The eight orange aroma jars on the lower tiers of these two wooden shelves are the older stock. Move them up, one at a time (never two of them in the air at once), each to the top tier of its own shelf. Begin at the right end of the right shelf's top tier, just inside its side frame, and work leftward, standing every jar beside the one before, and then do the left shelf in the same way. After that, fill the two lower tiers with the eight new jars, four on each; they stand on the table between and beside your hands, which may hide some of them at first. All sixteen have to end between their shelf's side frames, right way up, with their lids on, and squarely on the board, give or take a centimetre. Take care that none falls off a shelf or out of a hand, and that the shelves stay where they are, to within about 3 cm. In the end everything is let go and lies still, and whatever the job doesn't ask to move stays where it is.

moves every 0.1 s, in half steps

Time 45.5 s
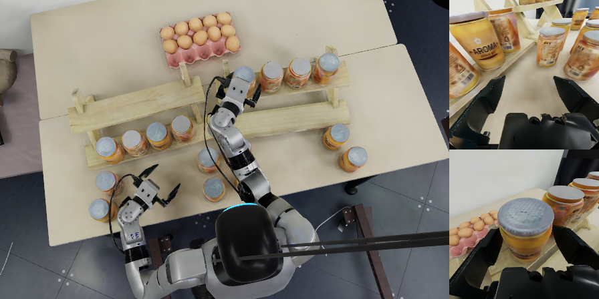C576 R516771367540529587590504457075e521768292 L460803306561529574575510434082e450785230

R490490498504496493500
R490490498504496493500
R492492498504496493500
R494494499501498494500
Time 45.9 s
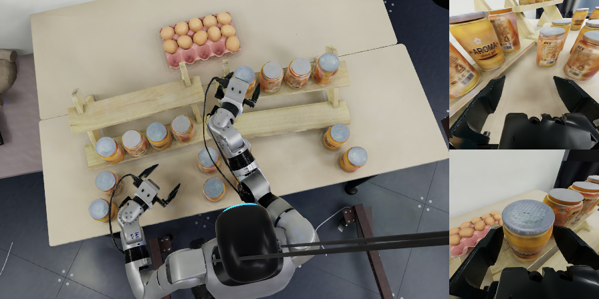C576 R516770367540527588591503458075e521768292 L460803306561529574575510434082e450785230

hold
hold
hold
hold
R487498475 L484476497498494500500
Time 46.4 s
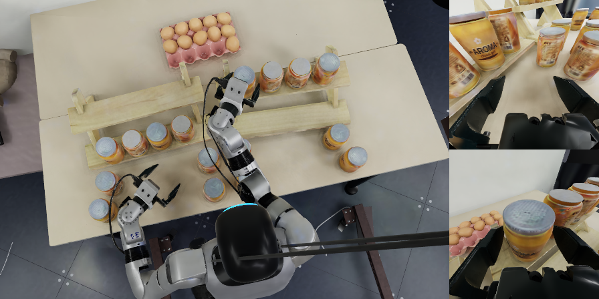C576 R515770366540527588591501458075e520768291 L459803306561529574575510434082e449785230

R476496448 L467450493494488501500
R475494434 L455430493494482499500
R478490436 L449428498495482497500
R480490439 L444432503495480497500
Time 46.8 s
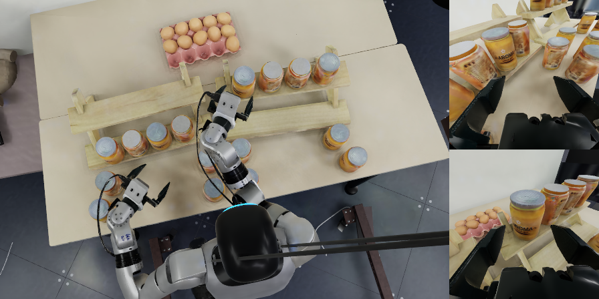C576 R510769356540527588591501459075e517773285 L452793305553534578580509441082e445780228

R489494461e488512477 L461456502496486497500e481478502
R497496483e499506494 L481478502499492496500e491492502
R503500496e507502505 L496492501e498498502
R490506478 L475474503498492500500
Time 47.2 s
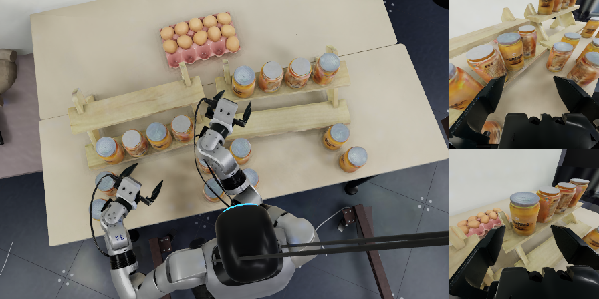C576 R509767352541525588590501457075e516774283 L448789305550535579583507445082e443777228

R486510477 L450458506496488499500
R491508484 L433448511494482499500
R497506495 L426452512493480495500
R500510498 L422462513493480495500
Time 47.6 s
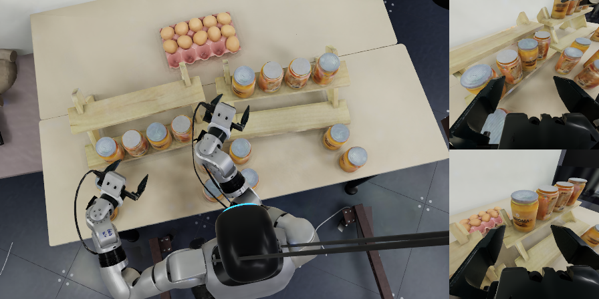C576 R508767350541525588591501458075e516775282 L437782307542538582588505452082e439772232

R500508500 L418472514493480495500
R500510500 L422480513495482495500
R500508500 L444488507495486497500
R500506500 L452502505494490499500
